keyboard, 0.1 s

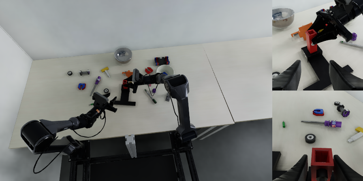R -83 905 546, -93 35 8, 8 -1 100, 35. L -160 843 409, 46 42 78, 85 6 -53, 41. Camera 998, -1 88 47, 100 1 0

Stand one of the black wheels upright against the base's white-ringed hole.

R> d3 r3 x1 L> a1 r2 s3
